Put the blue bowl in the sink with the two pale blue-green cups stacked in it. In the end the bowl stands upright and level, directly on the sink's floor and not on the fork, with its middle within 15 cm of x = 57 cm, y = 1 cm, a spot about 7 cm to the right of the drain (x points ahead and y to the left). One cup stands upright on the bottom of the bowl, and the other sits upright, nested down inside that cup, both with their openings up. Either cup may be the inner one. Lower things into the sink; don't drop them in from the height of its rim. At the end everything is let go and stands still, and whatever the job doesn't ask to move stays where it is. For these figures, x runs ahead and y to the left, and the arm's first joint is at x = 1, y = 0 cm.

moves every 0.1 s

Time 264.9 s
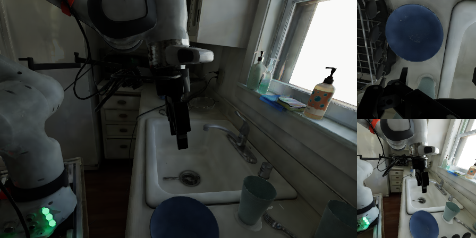C525 R505558336520596483483521596088e374473332

R497508496499491502494
R494515491497482503494
R491523486496472505487
R490528484495465505492
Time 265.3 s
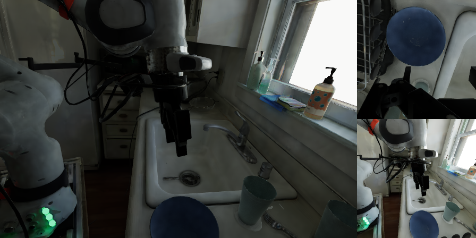C525 R503561334518597483470522593080e374473331

R488530483495462505486
R487531484495460505492
R487530485496460504486
R487529486496459504492
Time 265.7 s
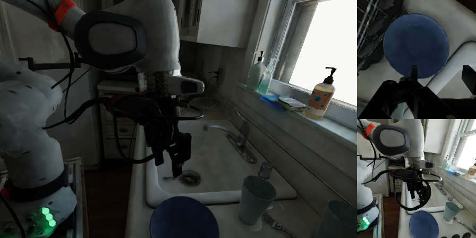C525 R500571328517597484437523574064e375473326

R487528486496459504486
R487528486496459504492
R488528487496459504486
R488528487496459504493e494511478
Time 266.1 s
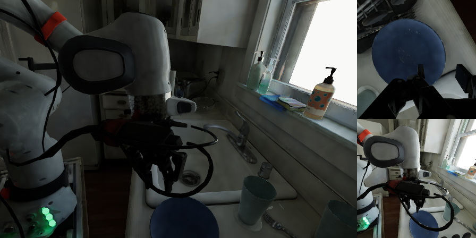C525 R495580323515598485412520542049e374475322

R489528487496459504486e496510478
R489529488497459504493
R491524491498465504488
R493521492498470503493
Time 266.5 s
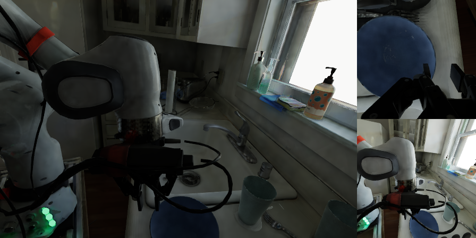C525 R491590317514598487401514501033e374476317

R498512496499480501500
R501507499499488500500
R502503500500494499500
R503501501500496499500e500502494
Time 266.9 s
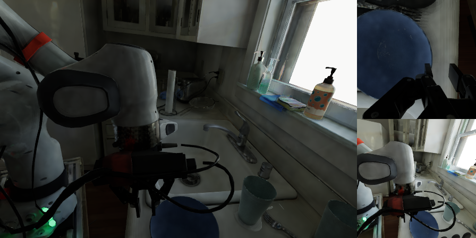C525 R490592316514598487401513489030e374476316

R503500501501497499500
R503500501
R503499501
R503498500
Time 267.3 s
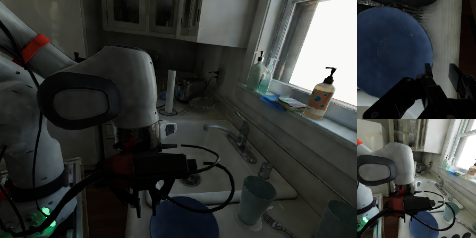C525 R490593317515598488402513487030e375477315

R502498499
R501498499
R501498499
R501498500
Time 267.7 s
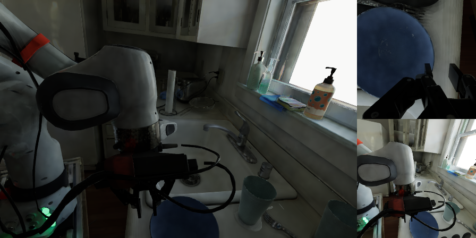C525 R491593317515598488402514487030e375477315

hold
hold
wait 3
R501508498
R503516497
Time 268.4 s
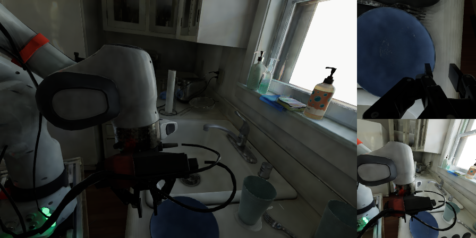C525 R491593317516598488402514486030e374477315

R506527496
R507536496
R506538496
R505538496498502502500
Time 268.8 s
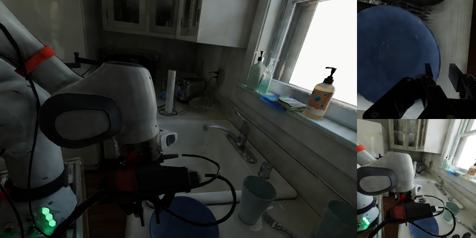C525 R493600316517598490402516485030e384472315

R504532495498502502500
R504526494498502502500e553482508
R504518494498502502500e538489503
R503511496
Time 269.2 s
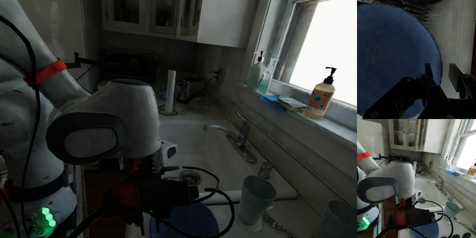C525 R493606315516598489402514485030e396467316

R503506497499502500489
R503504499499502500489
R502503499500502500478
R501503500500502500488
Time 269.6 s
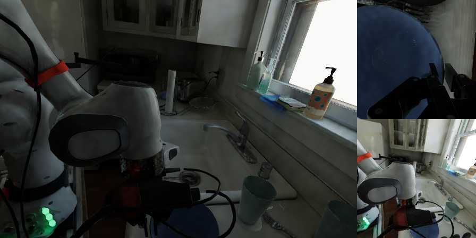C525 R494607315515598489402514486013e398467316

R501503499500501500482
R501503499500501500492
R500502499499500500493
Re501501496
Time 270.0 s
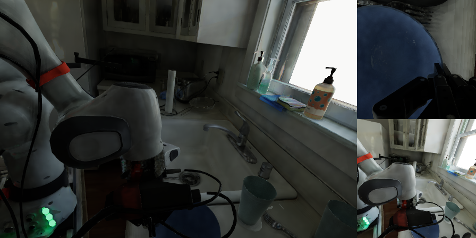C525 R494607315516598488402514487004e400466316

R498502500e499502495
R498502500
R497501501
R496501501
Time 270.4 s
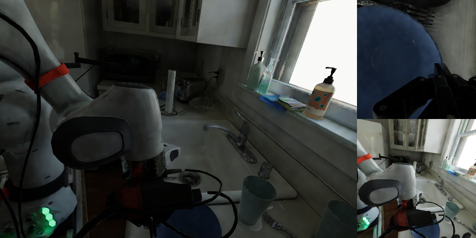C525 R495607315517598488402515486004e400467316

R496501501
R496501501
R496491503
R497480505
R503472522500499501497
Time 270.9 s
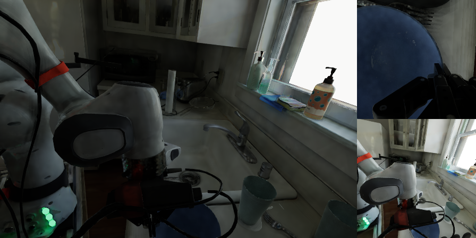C525 R494606315515598487402513486004e399467315

R511465540
R521470563501497498496
R527478577501497498496
R530486584500497499496
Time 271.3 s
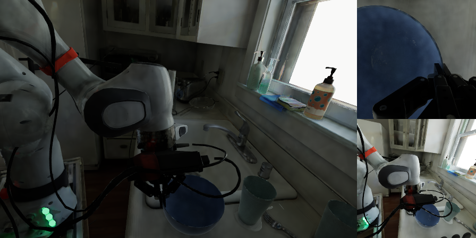C525 R500600332517598489402515484004e399468313

R531492585
R534496584497498500497
R536499584497498500497
R537511582497498500497
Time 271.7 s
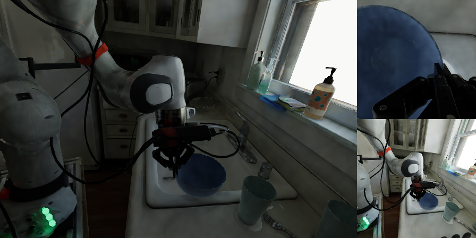C525 R508598358516598488403514481004e415464321

R537523580497498500496
R533536566497498499497
R530545554497498499497
R524542537
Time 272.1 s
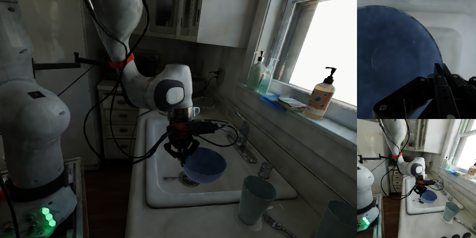C525 R515607378517598487403514478004e432463342

R519535525
R515521515
R511509509
R508500506
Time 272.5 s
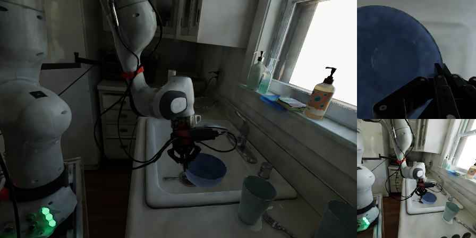C525 R518615381517597484403513478004e439466356

R505496506
R503495506
R501496504
R500497502
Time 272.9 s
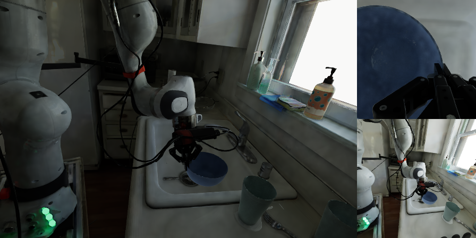C525 R520615382517597485403514478004e439467356

R499498500
R499498500
R499498500
R498498500
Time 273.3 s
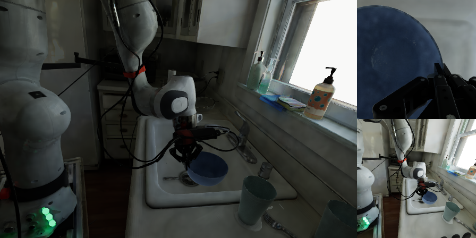C525 R520614382517597486404514477004e439467356

R498499500
R498500499
R497500499
R497501499
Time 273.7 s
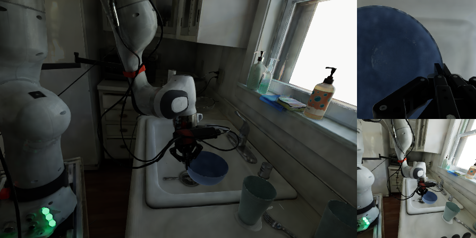C525 R520614383518597486404514478004e439466356

R497501499
R498500499
hold
hold
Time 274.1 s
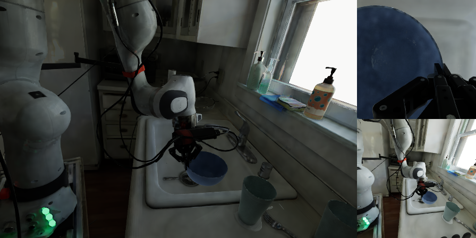C525 R519614382517598486404514478004e439467356

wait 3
R501509502
R501518505
R502535510
R504550514
R505565514
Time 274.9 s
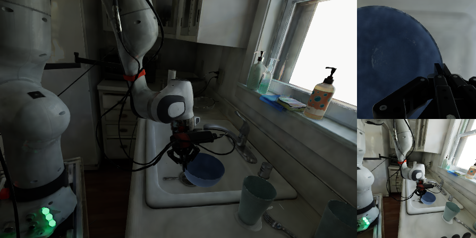C525 R518620385517598488403514478004e442469361

R508574513
R511576509
R512576506
R512567503
